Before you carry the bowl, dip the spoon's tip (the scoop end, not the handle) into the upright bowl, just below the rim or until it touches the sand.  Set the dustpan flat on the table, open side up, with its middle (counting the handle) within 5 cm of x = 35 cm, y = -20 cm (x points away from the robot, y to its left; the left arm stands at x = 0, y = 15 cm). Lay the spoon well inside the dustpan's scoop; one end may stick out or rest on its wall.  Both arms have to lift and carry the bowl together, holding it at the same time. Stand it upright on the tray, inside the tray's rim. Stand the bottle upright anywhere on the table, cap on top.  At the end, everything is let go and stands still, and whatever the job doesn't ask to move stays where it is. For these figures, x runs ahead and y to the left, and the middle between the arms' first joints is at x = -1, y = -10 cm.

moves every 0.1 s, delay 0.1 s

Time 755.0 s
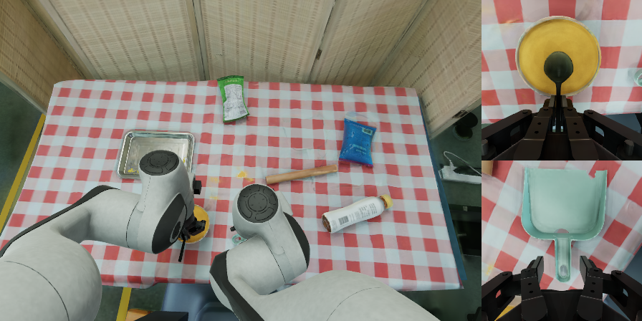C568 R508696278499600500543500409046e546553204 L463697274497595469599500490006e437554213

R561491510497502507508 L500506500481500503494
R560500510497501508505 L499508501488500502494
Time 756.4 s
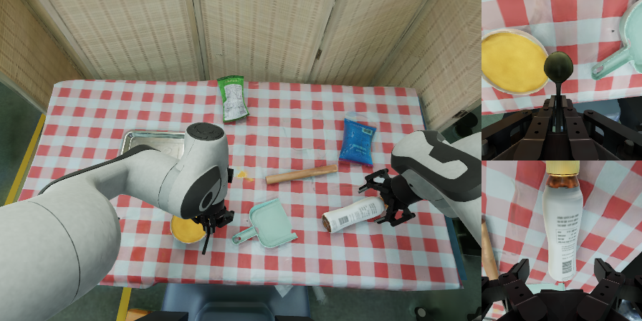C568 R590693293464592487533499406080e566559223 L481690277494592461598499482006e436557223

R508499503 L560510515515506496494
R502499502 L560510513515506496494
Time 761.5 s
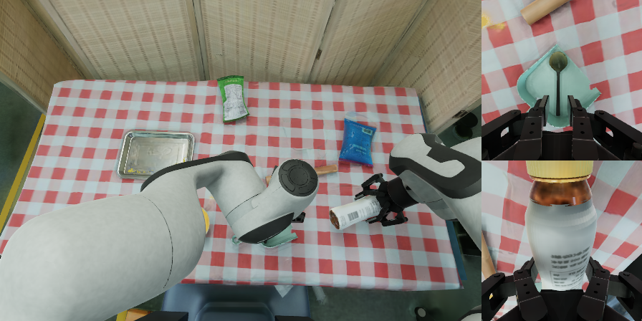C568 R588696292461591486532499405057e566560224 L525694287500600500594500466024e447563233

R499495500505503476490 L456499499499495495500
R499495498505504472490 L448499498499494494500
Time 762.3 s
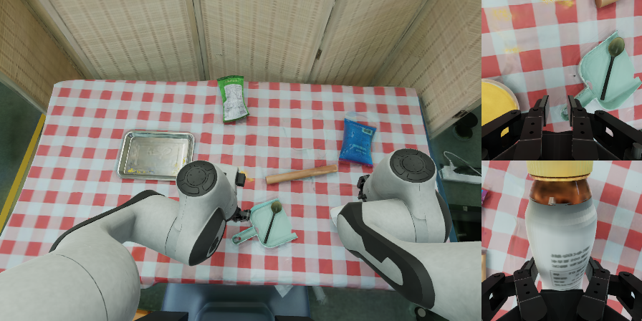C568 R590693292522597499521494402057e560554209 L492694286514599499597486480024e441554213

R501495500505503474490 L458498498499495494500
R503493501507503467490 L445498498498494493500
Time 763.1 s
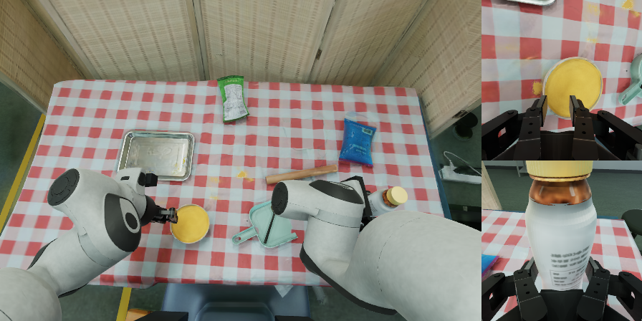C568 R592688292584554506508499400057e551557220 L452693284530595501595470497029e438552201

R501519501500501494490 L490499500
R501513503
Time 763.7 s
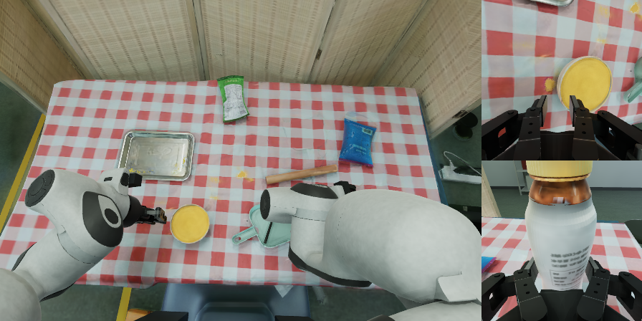C568 R591695293591542506506501400057e547563232 L445692284534594500594466500029e437552201

R500502499499499500528
R499502499499499500520
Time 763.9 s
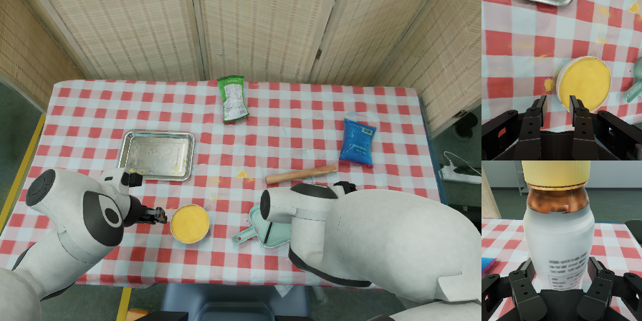C568 R591695293591542506506501400065e547563232 L445692284534594500594466500029e437552201

R499503499500500501511
R500502500
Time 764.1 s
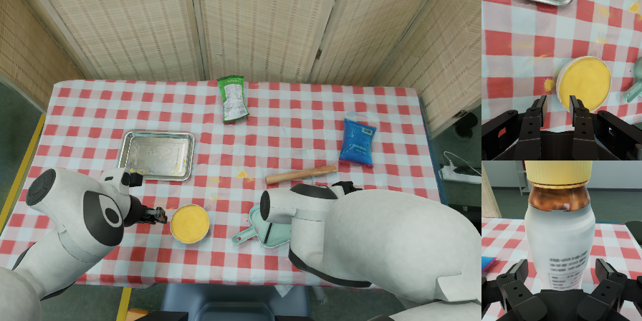C568 R591695292591542507507500400083e547563232 L445692284534594500594466500029e437552201

hold
hold
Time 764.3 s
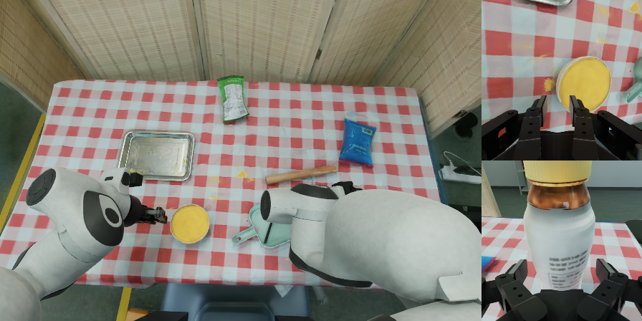C568 R591695292590542507507501400085e547563232 L445692284534594500594466500029e437552201

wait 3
R488495499
R477489499
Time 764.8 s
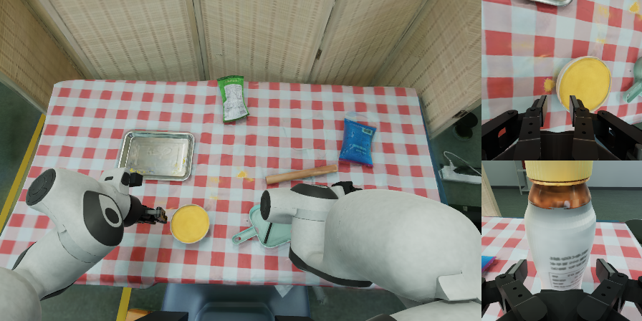C568 R591695292590542507507501400085e547563232 L445692284534594500594466500029e437552201

R457479497499499500500
R446474496
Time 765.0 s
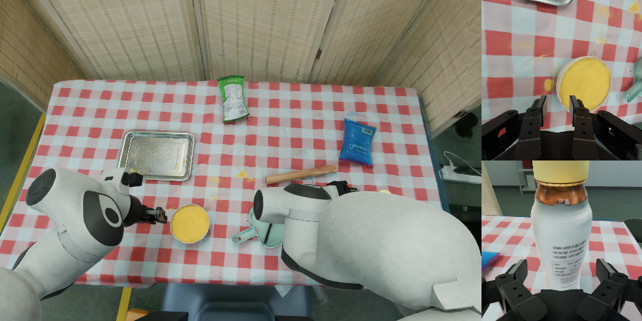C568 R585693292590543507507501400085e545562230 L445692284534594500594466500029e437552201

R440482495496491507494
R440491496492483512494
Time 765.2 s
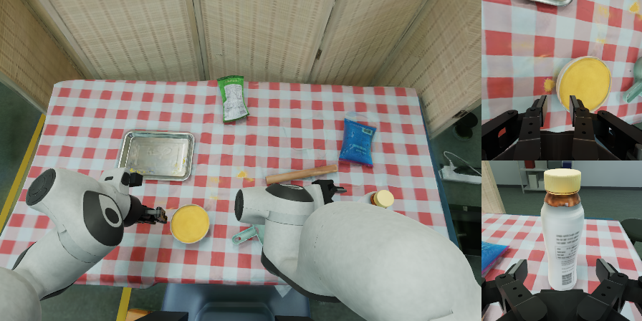C568 R572688292589544509511499401084e543560224 L445692284534594500594466500029e437552201

R448499494491479517489
R453501494490478517493
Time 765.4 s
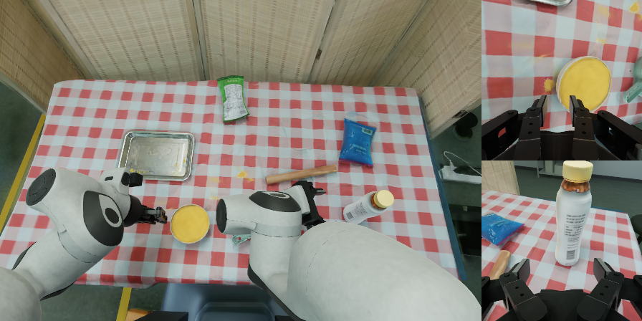C568 R559687291582554518525494403078e543557217 L445692284534594500594466500029e437552201

R453505496489477519489
R455504495489477518493
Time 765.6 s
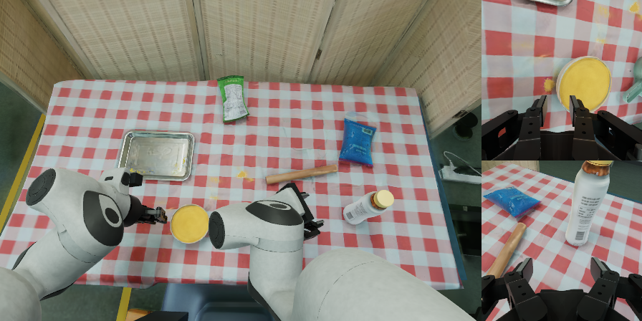C568 R548688290570566527543491410071e545554209 L445692284534594500594466500029e437552201

R456503496490476518489
R457503495490476518494
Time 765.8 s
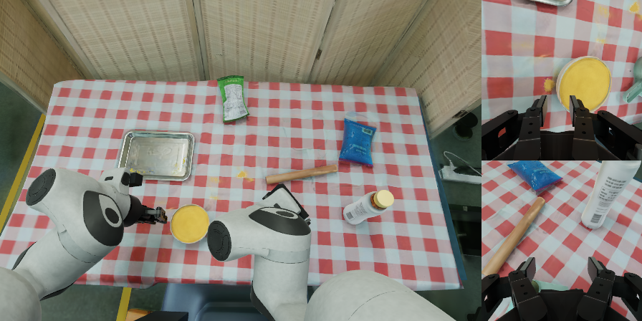C568 R538689289556577532559491420064e547553204 L445692284534594500594466500029e437552201

R457504495489477519490
R457503496489477519494
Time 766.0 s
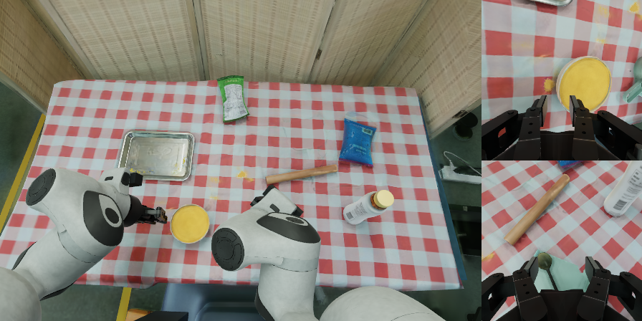C568 R528690288539586535574494433059e549552200 L445692284534594500594466500029e437552201

R456503496489477518488
R455504494489477518493
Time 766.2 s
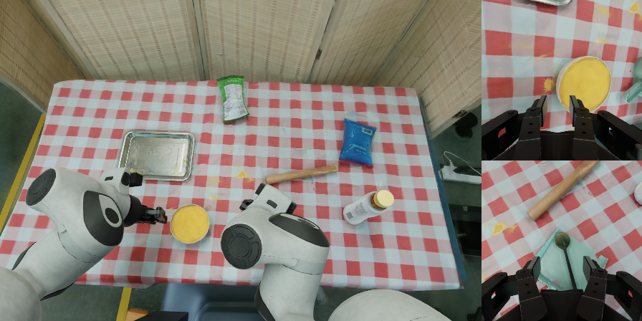C568 R519690288521592533585500447053e550552200 L445692284534594500594466500029e437552201

R452504495488476518488
R449505495488475520494
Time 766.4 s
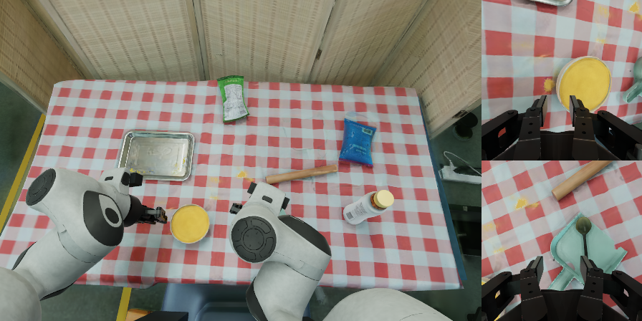C568 R512691287509595529590505458047e550552200 L445692284534594500594466500029e437552201

R443504495487472522489
R433504495487468525493e475506520
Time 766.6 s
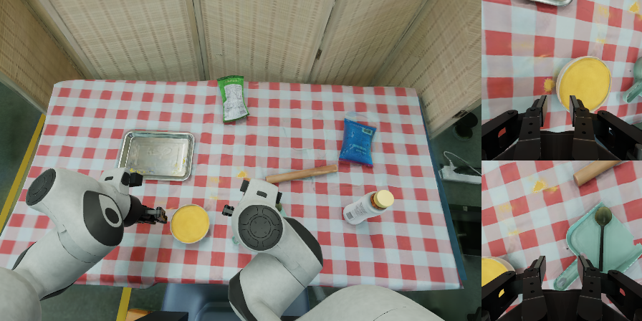C568 R505691286497597523594510468041e549553202 L445692284534594500594466500029e437552201

R434505495487469524491e472507522
R433505493488471525500e472508522
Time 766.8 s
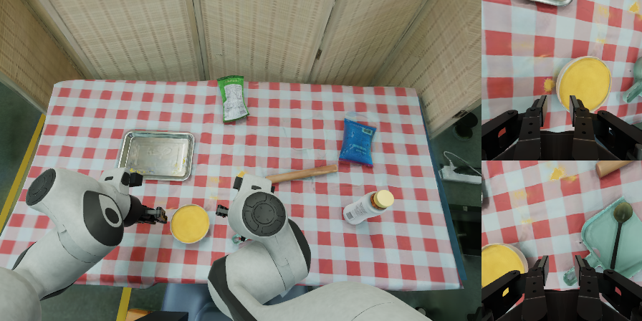C568 R498692285487598515596516479033e546553204 L445692284534594500594466500029e437552201

R443503493492477521500e477507517
R457501494495484517500e484505512
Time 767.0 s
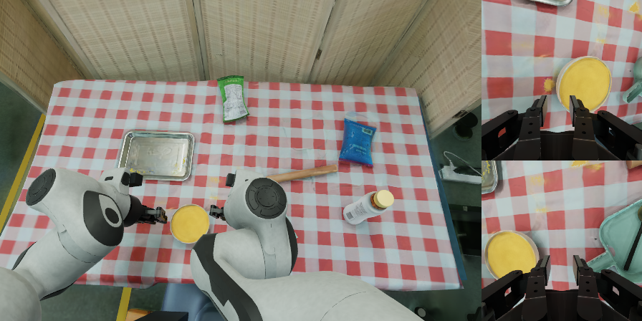C568 R491692285477597506597523490029e543554207 L445692284534594500594466500029e437552201

R475500497498492510500e490503506
R495500500
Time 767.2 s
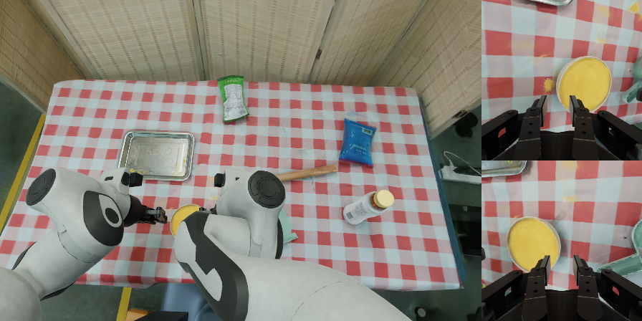C568 R483693283467594500594533498029e541555209 L445692284534594500594466500029e437552201

R504500500
hold
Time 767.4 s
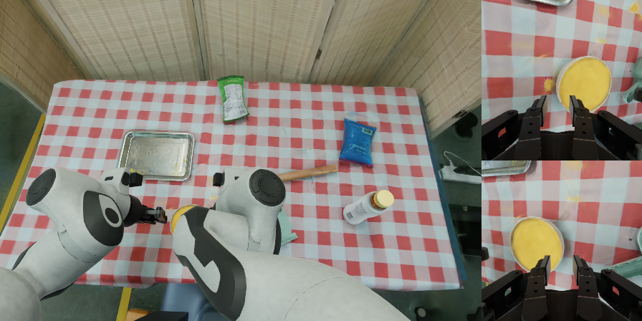C568 R483693284466594500594534499029e540555210 L445692284534594500594466500029e437552201

hold
hold
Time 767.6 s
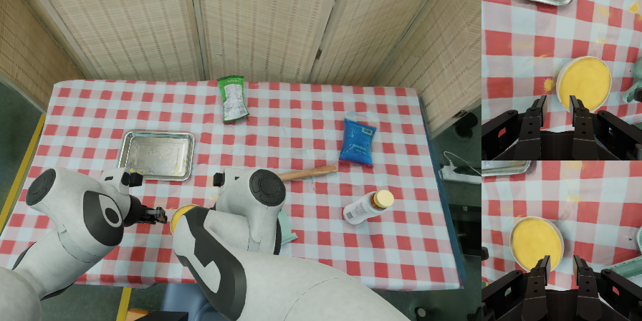C568 R483693283466594500594534499029e540555210 L445692284534594500594466500029e437552201

hold
hold
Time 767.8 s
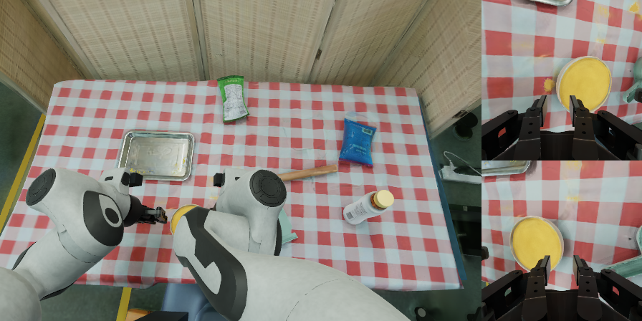C568 R483693283466594500594534499029e540555209 L445692284534594500594466500029e436552201

hold
R496511500 L504511501
R492522501 L508523501
R488532503500500500494 L511532502501500500496
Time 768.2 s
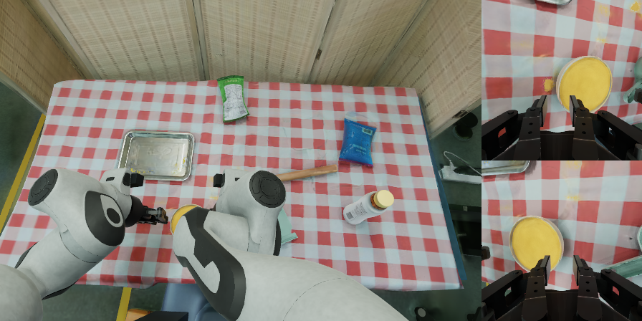C568 R482695283466594500594534499029e538556211 L446695284534594500594466500029e436552204

R487532505500500500494 L511531502
R490523504 L508521502
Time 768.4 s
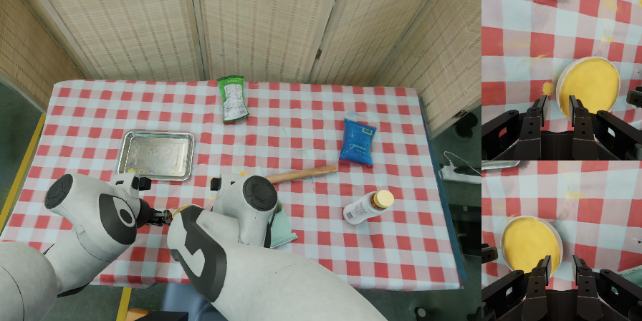C568 R481700283467594500594533499027e534558214 L448700284534594499594466500027e434553210

R493516503 L506515502
R497507502501500501476 L503506502501500500476
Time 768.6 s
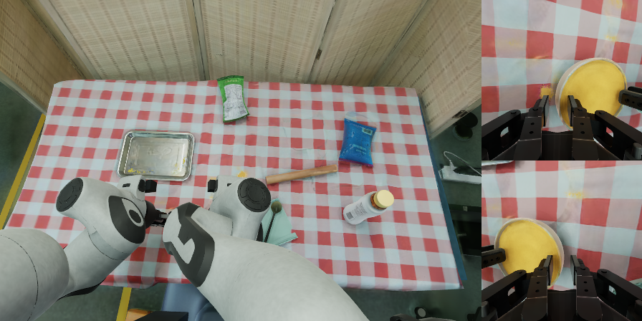C568 R478706283466594500594534499023e529561218 L450706284534594500594466500024e432555218

R498502502501500501476 L501502501500500500476
R500501501500500500480 L500499500500500500478
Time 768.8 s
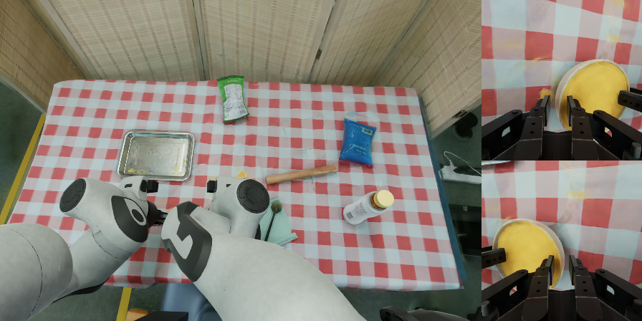C568 R478707284466594500594534499015e528562219 L450707284534594500594466500017e431555219

R500501500500500500490 L500499500500500500487
R500501501500500500493 L499500500500500500493
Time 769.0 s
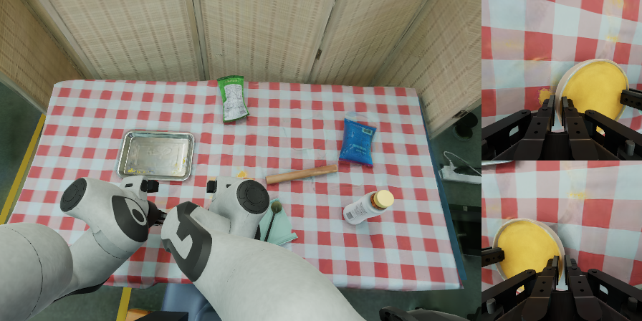C568 R477707284466594501594534499007e528562219 L450707284534594500594466500008e431555219

R500501501500500500493 L499500500500500500493
R500489501500500500493 L499488500500500500493
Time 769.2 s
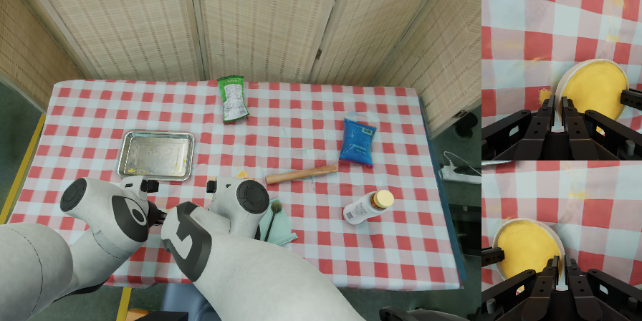C568 R477707284466594501594534499007e528562219 L450707284534594500594466500008e431555219

R500477501 L499476500
R501469500 L500468499
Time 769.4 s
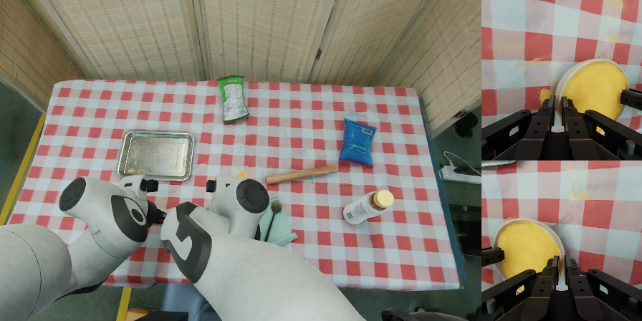C568 R477705284466594501594534499007e530561218 L450705285534594500594466500008e432555217

R502471498 L501470497
R502486498 L501486498
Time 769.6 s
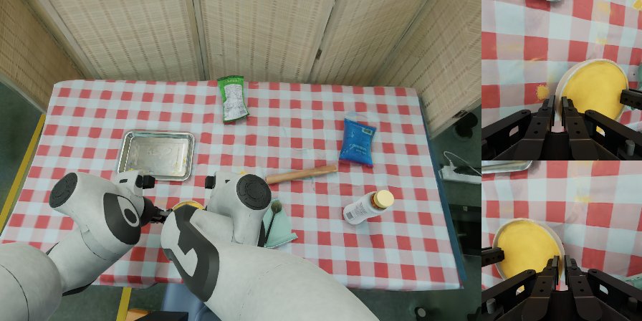C568 R477698284466594501594534499007e534558214 L450698285534594500594466500008e435553209

R501496500 L500496499
R501502500
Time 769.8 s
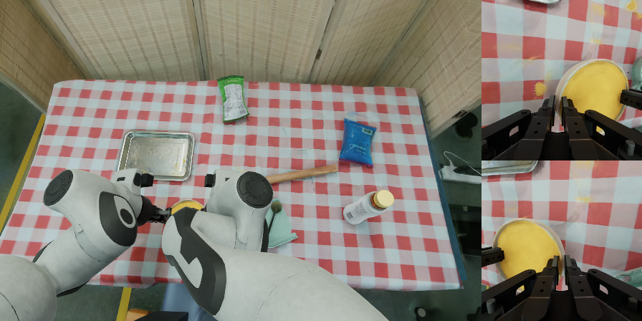C568 R477695284466594501594534499007e536557212 L450696284534594500594466500008e436553205

hold
hold
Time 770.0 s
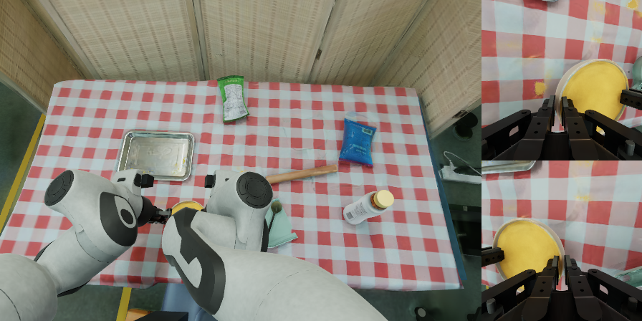C568 R477696284466594500594534499007e535557212 L450696284534594500594466500008e436553206

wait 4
R495501511 L494500511
R489501522 L488500521
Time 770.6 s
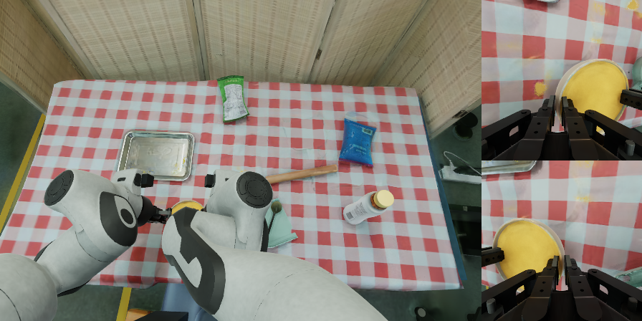C568 R477696284466594501594534499007e535557213 L450696285534594500594466500008e435553206

R480501536 L479500536
R477502542 L476501542
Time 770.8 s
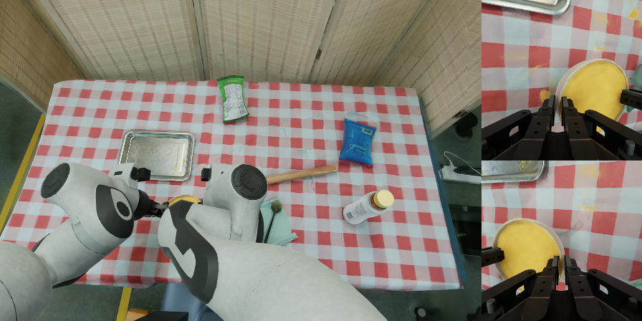C568 R474696290466594501594534500007e532559216 L447696290534594501594466500008e433553210

R476501545 L475500545
R477501544 L476500544
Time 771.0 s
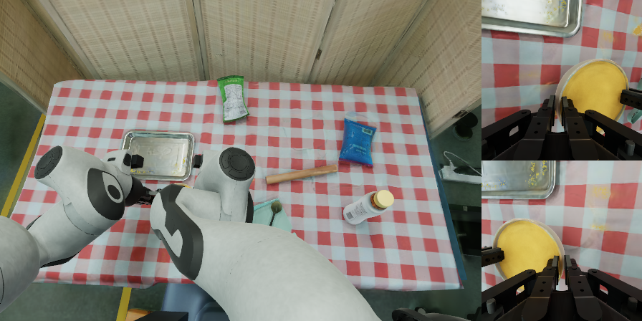C568 R470696296466594501594534500007e529561219 L443696297534594501594466500008e430554215

R477501544 L476500543
R476500544 L475500544
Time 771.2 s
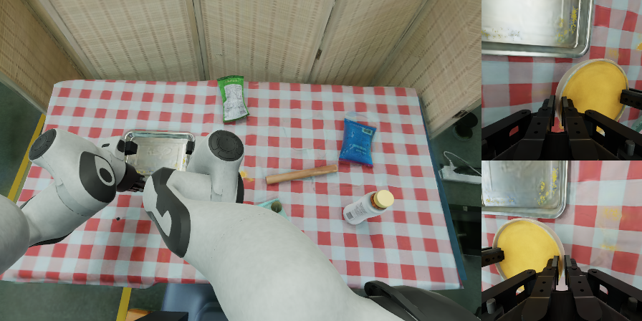C568 R463696308466594501594534500007e524566226 L436696308534594501594466500008e425557223

R476501544 L475501544
R476501544 L475500544
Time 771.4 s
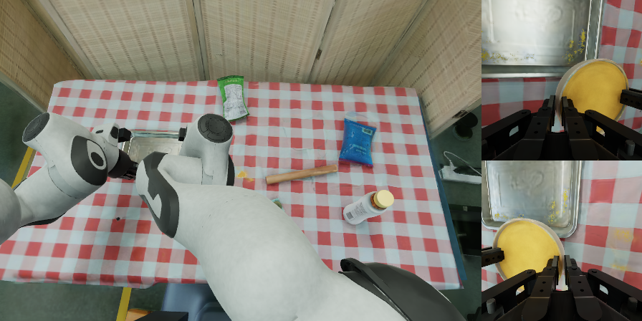C568 R458696317466594501594534500007e520571230 L431696317534594501594466500008e421560229

R476500545 L475500544
R476500545 L475500544
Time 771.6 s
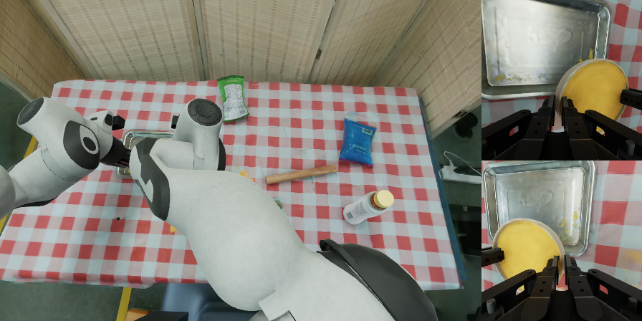C568 R453696326466594501594534500007e517577235 L426696326534594501594466500008e417563235

R478504542e492534528 L477504541
R480508539e494536528 L478508539
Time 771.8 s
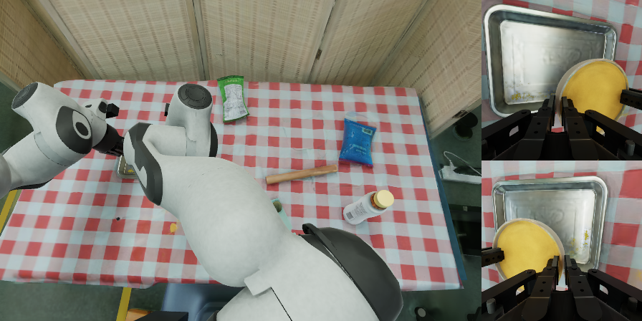C568 R448696335466594501594534500007e514583240 L421696335534594501594466500008e414568241

R489518523 L487519523
R496526509 L494526509
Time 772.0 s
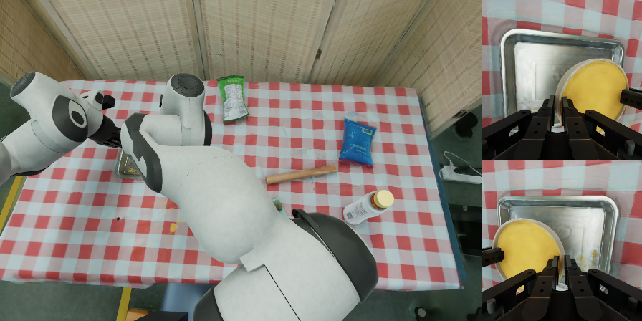C568 R444699342466594501594534500007e512590245 L417699342534594500594466500008e411572246

R501523499 L499524498
R500515501 L498515500
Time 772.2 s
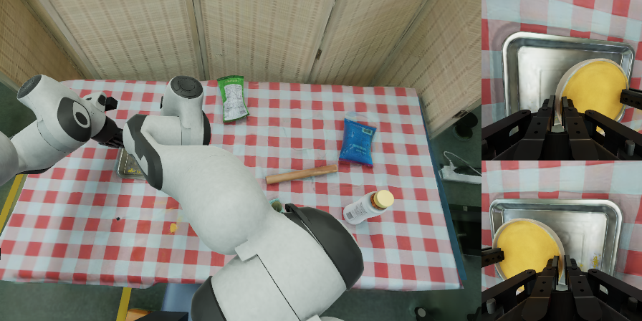C568 R443705343467594500594533499007e511594247 L416704343534594500594466500008e409575249

R500504501 L498504501e504501503
R500502501 L499502500e505500502
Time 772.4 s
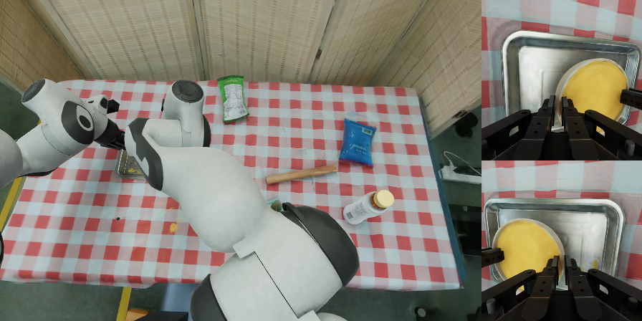C568 R443707343466594501594534499007e511595248 L416706343534594500594466500008e409576250

R500502500499501501520 L499502500500500500520
R500502500499500501520 L499502500500500500520
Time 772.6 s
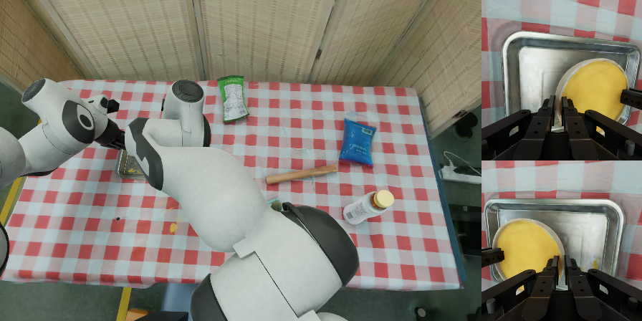C568 R443707343466594501594534499008e511595248 L416706343534594500594466500008e410576250

R500502500499500500519 L499502500500500500520
R497500499500500500510 L503501500500500500511
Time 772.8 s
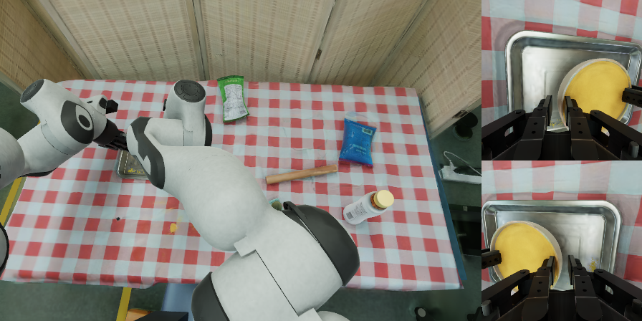C568 R444707343466594501594534499022e511596248 L415707343534594500594466500021e410576250

R496498497 L503501501
hold
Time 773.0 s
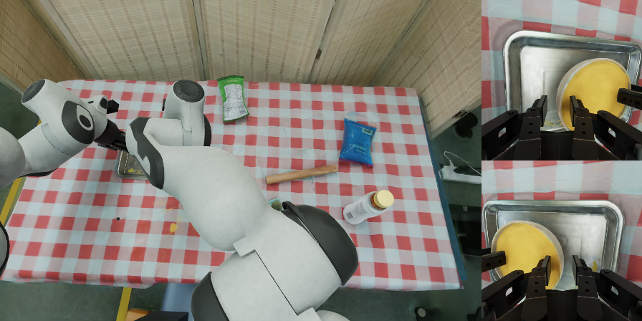C568 R443707343466594501594534499027e511596248 L416707343534594500594466500028e410576250

R502500499
hold
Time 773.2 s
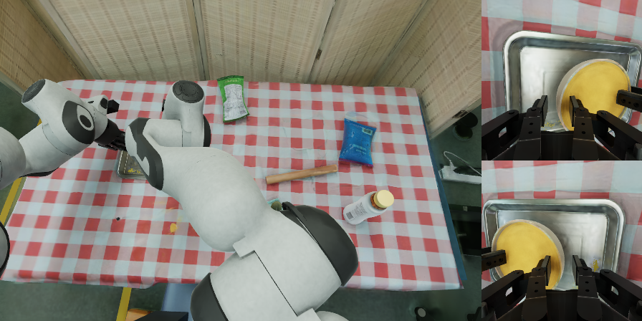C568 R443707343466594501594534499027e511596248 L416707343534594500594466500027e410577250

hold
hold
